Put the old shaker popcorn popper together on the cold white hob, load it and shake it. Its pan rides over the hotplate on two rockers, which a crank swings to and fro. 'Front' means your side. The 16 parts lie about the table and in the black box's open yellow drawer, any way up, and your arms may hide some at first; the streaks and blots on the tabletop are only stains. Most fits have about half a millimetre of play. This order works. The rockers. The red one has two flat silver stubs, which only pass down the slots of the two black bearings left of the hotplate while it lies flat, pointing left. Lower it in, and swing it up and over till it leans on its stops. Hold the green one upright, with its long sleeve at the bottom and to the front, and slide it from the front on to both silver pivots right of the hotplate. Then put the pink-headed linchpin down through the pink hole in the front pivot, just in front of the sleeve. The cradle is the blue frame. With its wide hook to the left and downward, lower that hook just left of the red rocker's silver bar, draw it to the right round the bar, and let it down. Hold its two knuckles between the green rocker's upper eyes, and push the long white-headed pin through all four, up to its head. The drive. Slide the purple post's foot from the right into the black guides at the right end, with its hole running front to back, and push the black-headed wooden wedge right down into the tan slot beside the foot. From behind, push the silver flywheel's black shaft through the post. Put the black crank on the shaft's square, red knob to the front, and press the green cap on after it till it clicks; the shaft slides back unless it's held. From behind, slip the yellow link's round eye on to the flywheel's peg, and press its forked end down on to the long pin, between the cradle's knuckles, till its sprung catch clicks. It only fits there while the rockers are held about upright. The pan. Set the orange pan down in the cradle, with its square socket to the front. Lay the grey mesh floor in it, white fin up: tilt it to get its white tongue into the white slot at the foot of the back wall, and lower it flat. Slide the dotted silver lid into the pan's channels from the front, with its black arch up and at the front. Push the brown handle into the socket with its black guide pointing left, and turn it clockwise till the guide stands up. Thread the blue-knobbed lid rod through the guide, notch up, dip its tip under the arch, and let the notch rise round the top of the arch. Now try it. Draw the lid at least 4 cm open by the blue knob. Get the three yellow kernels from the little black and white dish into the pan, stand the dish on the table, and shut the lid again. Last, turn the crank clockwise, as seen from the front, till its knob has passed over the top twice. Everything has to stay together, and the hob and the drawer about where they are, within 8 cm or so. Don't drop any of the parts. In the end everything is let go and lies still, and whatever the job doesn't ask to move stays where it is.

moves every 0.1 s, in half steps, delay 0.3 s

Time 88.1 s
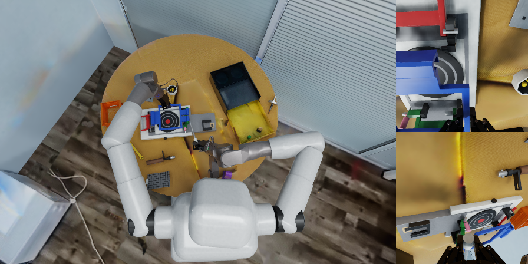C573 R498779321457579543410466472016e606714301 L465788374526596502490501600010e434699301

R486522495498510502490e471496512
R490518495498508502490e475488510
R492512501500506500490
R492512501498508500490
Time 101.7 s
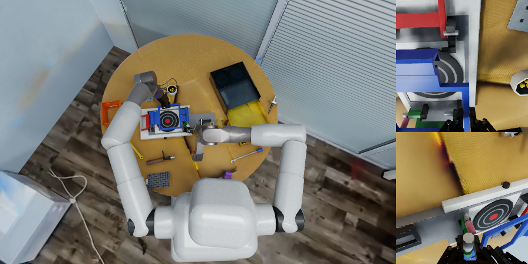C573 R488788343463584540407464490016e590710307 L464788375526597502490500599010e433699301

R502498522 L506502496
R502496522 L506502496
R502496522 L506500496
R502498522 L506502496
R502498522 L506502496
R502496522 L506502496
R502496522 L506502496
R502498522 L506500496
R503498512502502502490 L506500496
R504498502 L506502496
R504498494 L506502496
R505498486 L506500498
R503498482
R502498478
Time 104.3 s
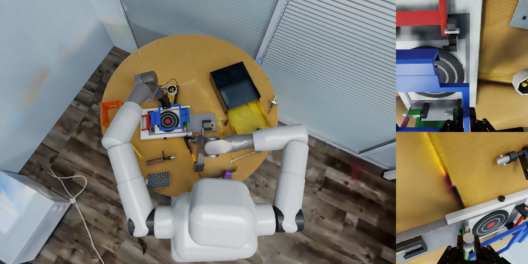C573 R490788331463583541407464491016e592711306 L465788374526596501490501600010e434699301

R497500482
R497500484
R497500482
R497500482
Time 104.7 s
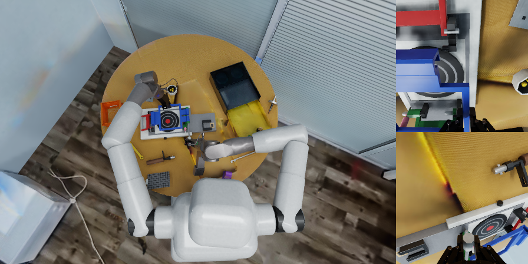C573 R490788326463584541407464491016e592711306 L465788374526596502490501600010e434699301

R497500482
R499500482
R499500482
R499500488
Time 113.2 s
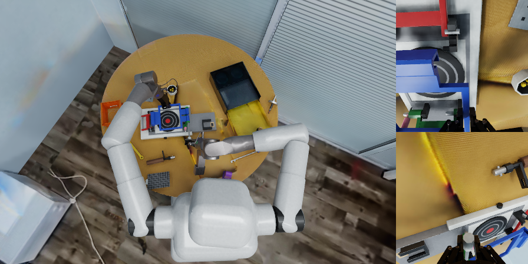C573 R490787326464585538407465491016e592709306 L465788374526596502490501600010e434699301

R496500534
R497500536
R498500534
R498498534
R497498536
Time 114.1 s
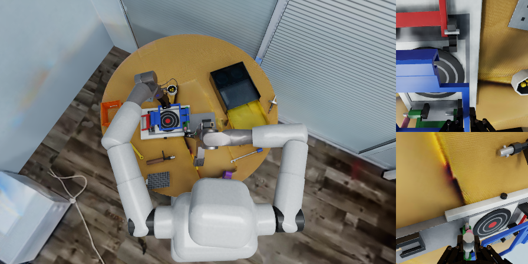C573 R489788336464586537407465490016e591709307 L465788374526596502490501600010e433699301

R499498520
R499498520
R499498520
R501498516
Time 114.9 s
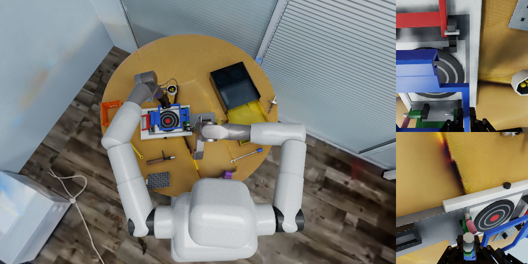C573 R488788344464586537407465490016e589709307 L465788374526597502490501600010e433699301

R501498510
R501498510
R501498508
R501498508
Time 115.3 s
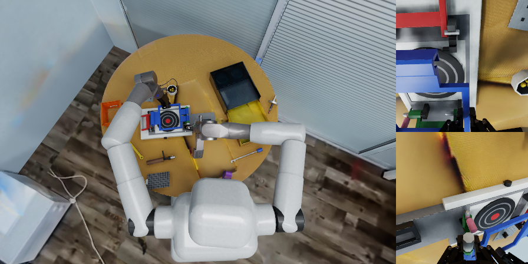C573 R488788345464586537407465490016e589709307 L465788374526597502490501600010e433699301

R501498508
R501498508
R501498508
R501498508
R501498508
R501498508
R501498508
R501498508 L502496500500500504491
R501498510 L500492500499500510491
R501498510 L500488500499502514491
R501498508 L500488500499502514491
R502498506 L500488500499502514491
R502498506 L500488500499500512491
R502498506 L500494500499500508491
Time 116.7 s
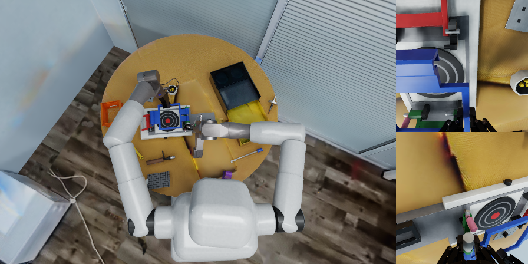C573 R488788346464585537407465490016e589709307 L465787374520598501490501600010e436697301

R502498506
R502498504
R502498504
R502498504
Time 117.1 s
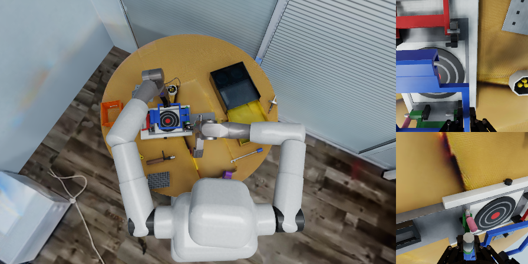C573 R488788346464585537407465490016e589709307 L465785374513599501490500600010e439695302

R502498504
R502498504
R502498504
R502498504
R502498504
R502498504
R502498504
R502498504
R502498504500500500514
R502498504500500500509
R502500502500500500507
R499504492
R501504492
R501504492
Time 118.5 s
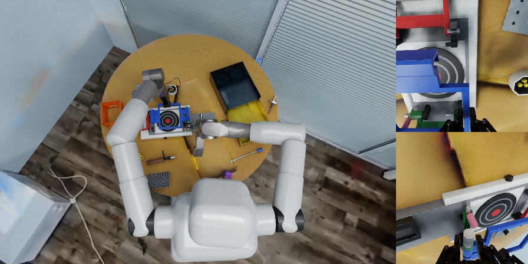C573 R488787348464585538407465490024e589708307 L465785374513599501490500600010e439695302

R501504492
R501504492
R501504492
R501504492
R498504494
R500502496
R500502496
R500502496
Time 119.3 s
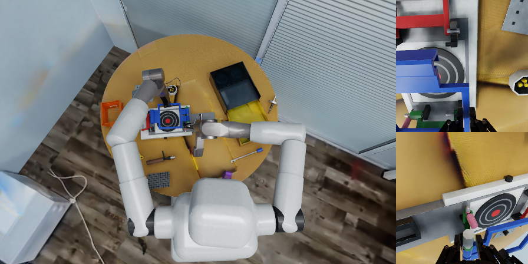C573 R488787347464585538407465490024e589708307 L465785374513599501490500600010e439695302

R500502496
R500502496
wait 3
R507486492
R513470487
R509458489496506504500
R505456490494512506500
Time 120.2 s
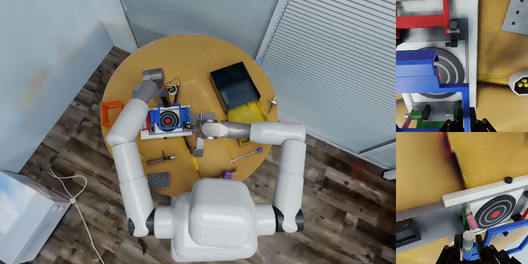C573 R489787346464585537407465490024e589708307 L465785374513599501491500600010e439695302

R496464494487518507500
R488470497483520509500
R484478503479524509500
R480484501477526510500
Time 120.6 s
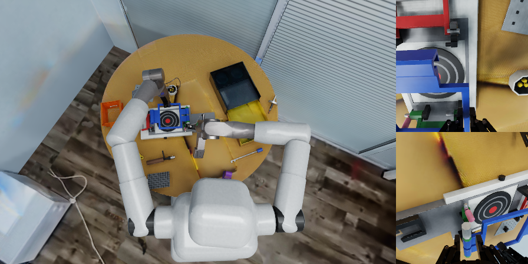C573 R491781343464587535407463498024e592706307 L465785374513599501491500600010e439695302

R478488502477526510500
R480490503477526510500
R480490503477528510500
R480492501477528510500
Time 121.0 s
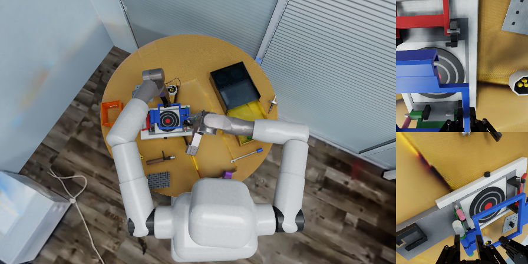C573 R488777343464589528411458520024e590707307 L465785374513599501491500600010e439695302

R478494500477526510500
R480496501477526510500
R480496501477528510500
R480498499477528510500
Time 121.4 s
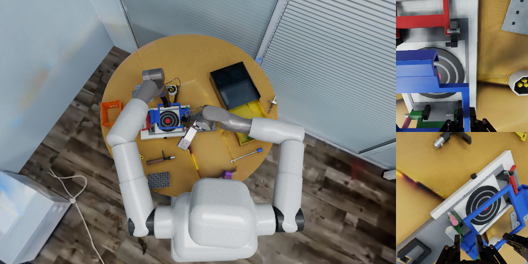C573 R485776343462591520421458544024e587710307 L465785374513599501491500600010e439695302

R480498499475526512500e488508501
R480500499475526512500e488508501
R482500505479528509500
R478502500477526510500
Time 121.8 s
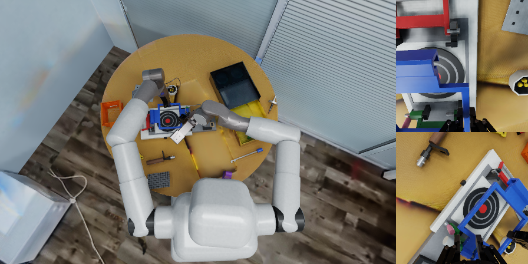C573 R481775342458590512435462565024e585714308 L465785374513599501491500600010e439695302

R478502500477526512505
R480504503475528510505
R480506499475528510500
R478506498477526510500
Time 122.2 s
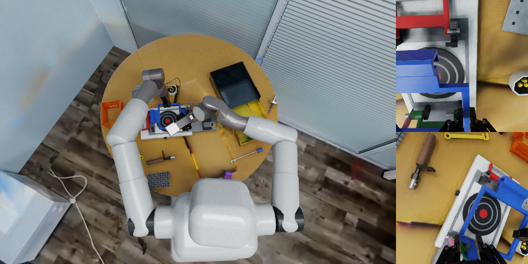C573 R477775342453588505451470582025e583717307 L465785374513599501491500600010e439695302

R480510499477524510500
R482508501479522511500
R486508501485518507500
R488508499488516505500
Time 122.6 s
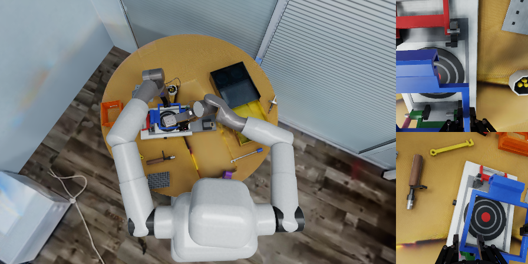C573 R475776342449586500468481593029e581722307 L465785374513599501491500600010e439695302

R486508497485516507500
R486510499483518507500
R490506501490512505500
R494502500
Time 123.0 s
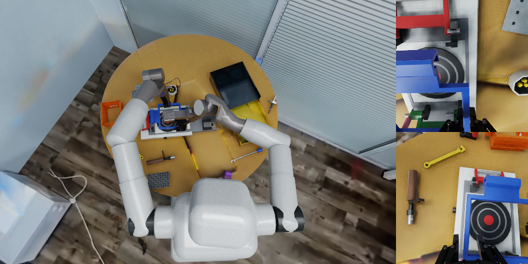C573 R472778342443582497483492598029e580727305 L465785374513599501491500600010e439695302

hold
hold
hold
hold
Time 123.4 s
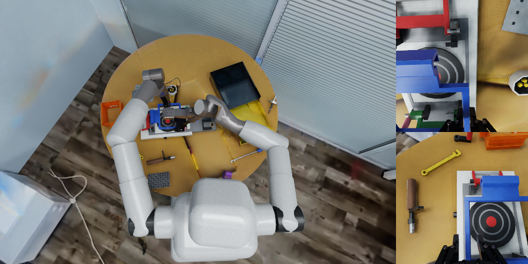C573 R470780342441581496490497599029e579730304 L465785374513599501491500600010e439695302

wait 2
R490512499500500500494
R482522499500498500494
R480526499500498498495
R488516499
R490512499
R492514499
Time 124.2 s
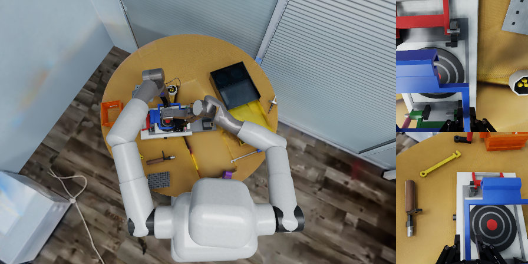C573 R468782342441580496490497599024e577731304 L465785374513599501491500600010e439695302

R490516499
R490516499
R492514499500500500491
R492514499500500500491
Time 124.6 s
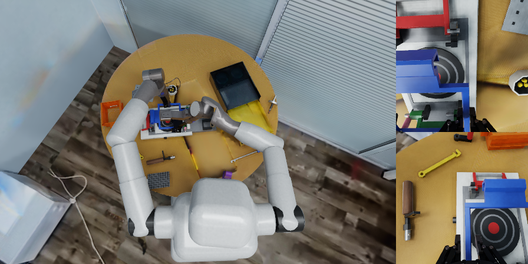C573 R466784341441581496490497599023e575732304 L465785374513599501491500600010e439695302

R494510502500500500494
R496506500500500500485
R500504500500500500486
R500502500500500500492
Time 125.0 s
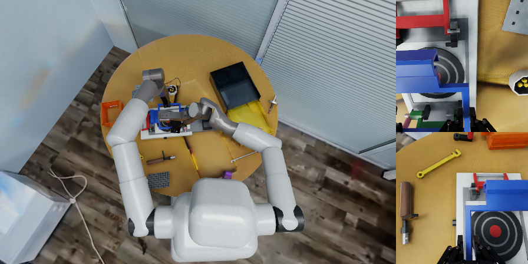C573 R464787341441581496490497599015e573733304 L465785374513599501491500600010e439695302

R500502500500500500492
R500502500500500500492
hold
hold
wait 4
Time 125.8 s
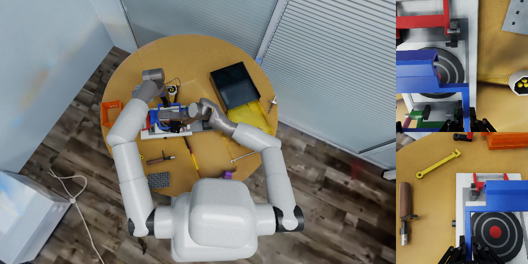C573 R464787341441581496490497599010e573733303 L465785374513599501491501600010e439695302

hold
L500500500500500500514
L500500500500500500509
L500500500500500500507
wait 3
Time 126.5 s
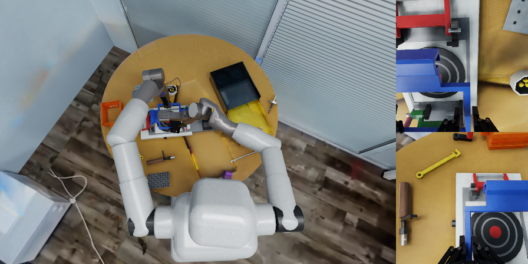C573 R464787341441580496490497599010e573733303 L465785374513599500491501600018e439695302

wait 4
L488478499502496500500
L474456496502494498500
L458444493502488496500
L449446488502482496500
L459460489502484496500
L457466489504482496500
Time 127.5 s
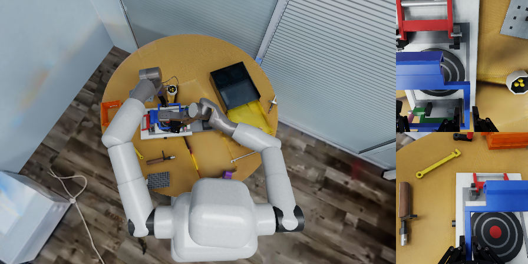C573 R464787341441581496490497599010e573733303 L461780374514599502487500599018e435692300

L447468484504476494500
L447468484504478494500
L447472482506474494500
L443472478506468494500e432496447
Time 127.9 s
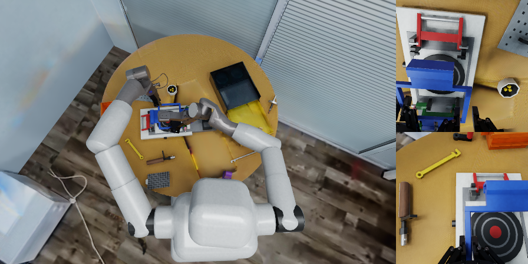C573 R464787341441581496490497599010e573733303 L452773371516599506474498597018e425686294

L459480483502478496500e449504462
L469482486505478492500
L459484479507470490500
R498490500499500512492 L448486474507464490505
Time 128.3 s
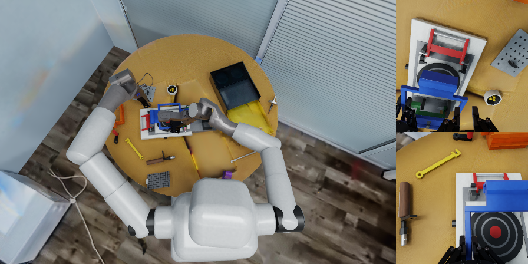C573 R464787341441581496490497599010e573733303 L440767368516598513456496590018e413683285

R498478500498500524492e533514492 L456488475507464490505
R500474498496500528492e541520489 L462494475509464493505
R502474498496500528491 L464500475509464493500
R500472500496500530491 L474508476507466490500
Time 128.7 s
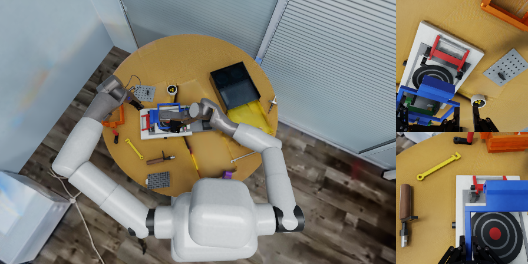C573 R463786341437577496490497599010e575734303 L432765364518596521437495577021e404685276

R502472500498500530492 L476512476507466490500
R504474500498500530491 L482522475507466490500
R506474500496500530491 L486526473507464490500
R508474501496500530492 L490534471505464492500
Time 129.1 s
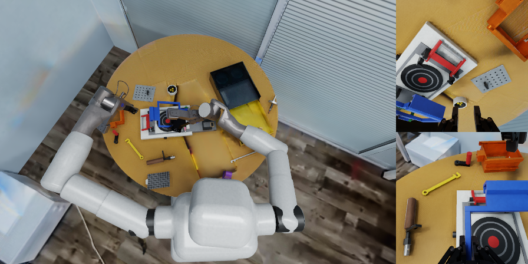C573 R463781341424565494490498599010e581738301 L425765361516594530421494560024e396689266

R508476501496500528491 L494538474505466492500
R512476501498502528491 L502546474507466492500
R514476503498502530491 L504552474507466492500
R516478501496500530491 L514562471505466492500
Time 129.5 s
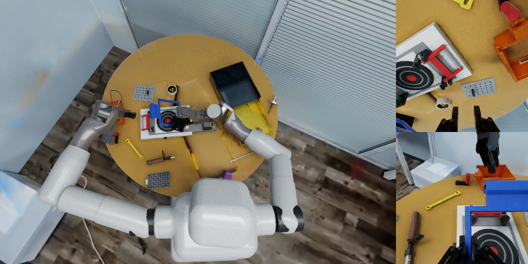C573 R464775341411545492490497599010e587745296 L420771356511591540406497534024e389698256

R516478501496500530491 L518568471505466492500
R510488501497500518491 L516548477500482494500
R508492501499500512492 L517542481500488496500
R508490501499500512492 L517540489504484496500
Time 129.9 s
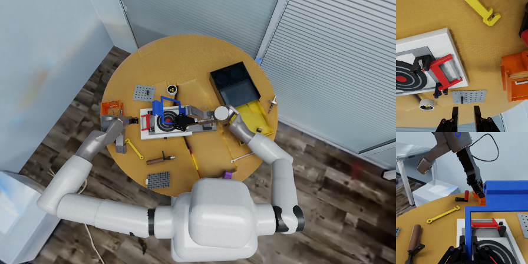C573 R467770341404526492491497600010e589749292 L421781352505588548400501508024e387702250

R510490501499500514491 L521548481500486496500
R508492501499500512492 L519540485500488496500
R506494500499500510492 L515530489500492498500
R510490501499500514492 L509518493
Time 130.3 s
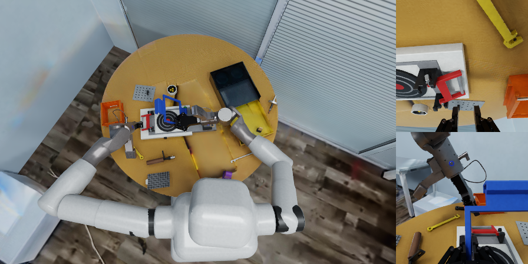C573 R468769342402517492491498600010e590752290 L424788350502587550400504497024e387704249

R512488501497500518492 L504506496
R512488503497500518492
R510488501499500518492
R512488501499500518492e487520483
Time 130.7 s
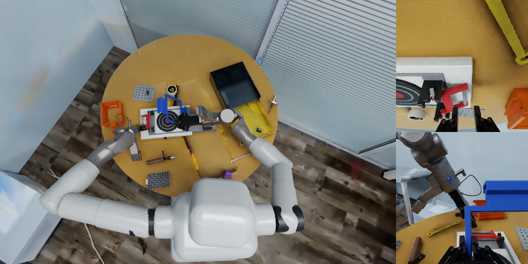C573 R470767342401507492491498600010e590754288 L426794348500586550401505491024e387705250

R512490501499500518491e487520483
R508490501499502514492
R502494500500500506492
hold
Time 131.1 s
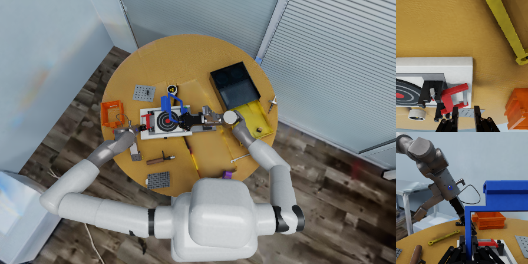C573 R472765342400497491491498600010e588756286 L426794348500586550401505491024e387705250

hold
hold
hold
L502516506
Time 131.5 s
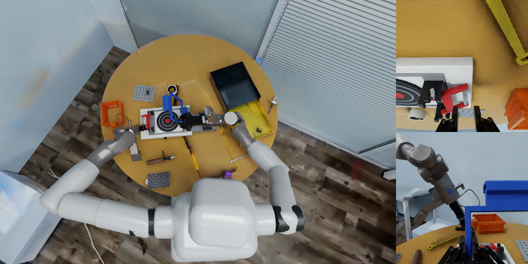C573 R473764342401491492492498600010e587758285 L426794348500586550401505491024e387705251

L503528512
L499532514498498500500
L497518508
L497514508500500500494
L499514510500500500494
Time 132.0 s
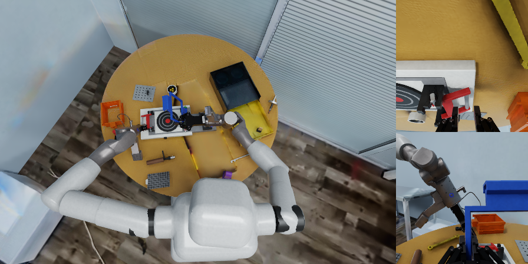C573 R473764342401491491492498600010e587758285 L427797350500587550401505491024e388705253

L497516508500500500495
L497514508
L496510506
L498510506500498500495
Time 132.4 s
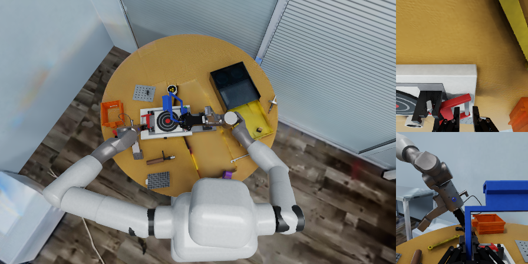C573 R473764342401491491492498600010e587758285 L427800351500587550401505491019e389705256

L499512508500498500495
L500512506
L498506504500500500486
L498502502500500500486
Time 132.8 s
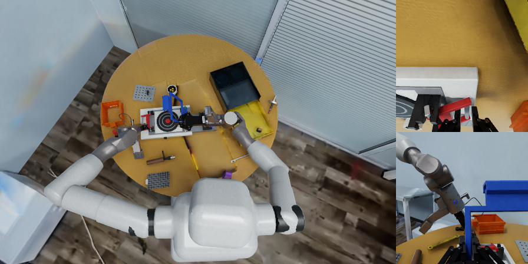C573 R473764342401491491492498600010e587758285 L427802352500587550401506490015e389706257

L498500502500500500493
L498500502500500500493
L498500500500500500493
hold
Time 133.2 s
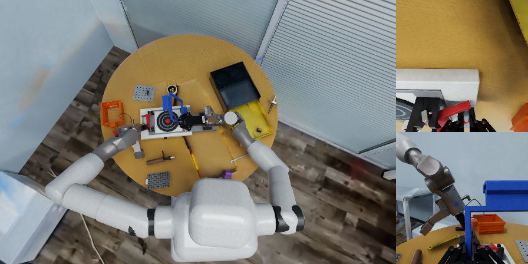C573 R473764342401491491492498600010e587758285 L427803353500587550401506490007e390706259

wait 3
L496496502499500512493
L496490502498500522493
L498488502498500524493
L498488500498500524493
L500486502498500524493
L500486502498502524493
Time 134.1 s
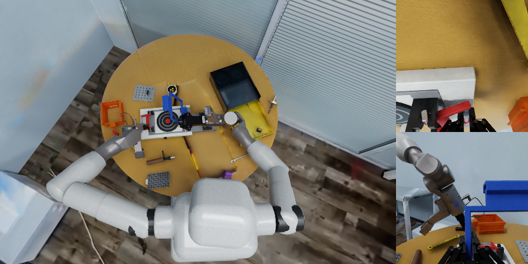C573 R473764342401491491492498600010e587758285 L426802353492587549401496490008e391706261

L500486502498502526493
L502486502498500526493
L502488502498500524493
L502488502498500524493
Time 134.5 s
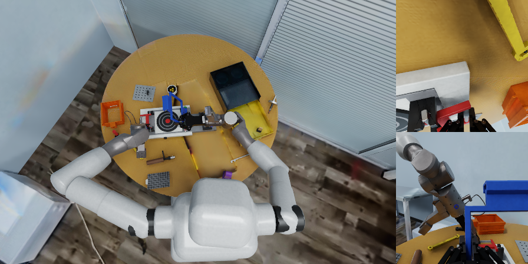C573 R473764342401491491491498600010e587758285 L425800353477585547403478490008e394704267

L504488502498500524493
L504488502498500524493
L504488502498502524493
L506490502498502524493
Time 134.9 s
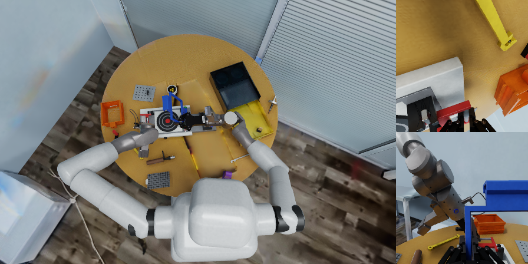C573 R473764342401491491491498600010e587758285 L425797352461580546408461491008e398704274

L506490502496500524493
L506492502496500524493e551478550
L508490503498500524493e570452559
L506486504498502526493
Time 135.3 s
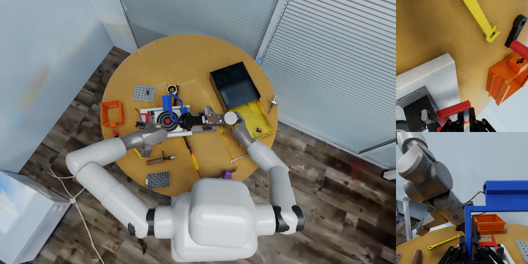C573 R473764342401491491491498600010e587758285 L425795353448573545417445492008e404702282

L504490504499502518493
L502494504500502506493
L502498502
hold
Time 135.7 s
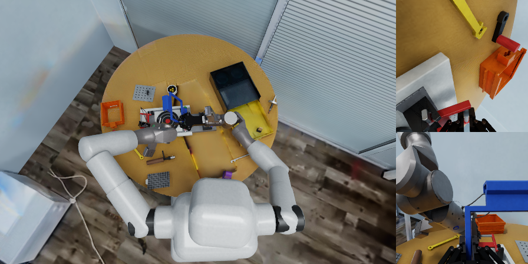C573 R473764342401491491491498600010e587758285 L426793352437565543426433493008e415696291

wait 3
L508492503503500484508
L512486503504500468500
L516480503505500460500
L518480503505502460500
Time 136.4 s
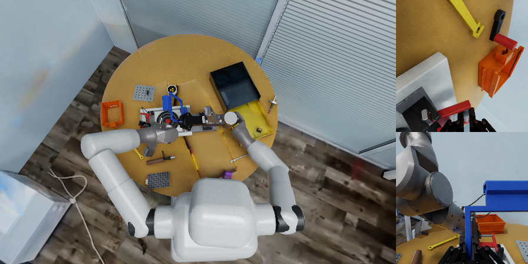C573 R473764342401491491491498600010e587758285 L426793353436564543427432493008e418694292

L520482503505500460500
L524482504505500460500e442520438
L526484504505500460500e444530436
L526490502505500458500
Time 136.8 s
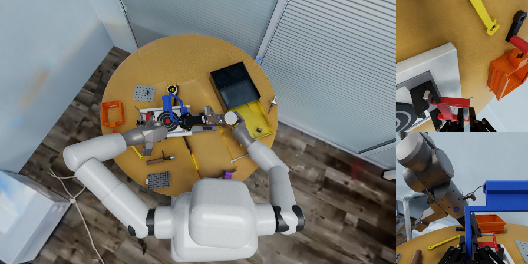C573 R473764342401491491491498600010e587758285 L428790353456577545412454492008e406692281

L528492500505500460500
L530494498503502460500
L530496498503502460500
L520496499503500460500
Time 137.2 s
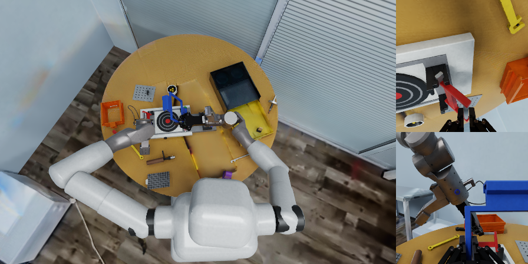C573 R473764342401491491491498600010e587758285 L432787354477585548403480490008e396695269

L518498501502498466500
L514502501502498474500
L516502501501500480500e491518481
L512502501501498488500
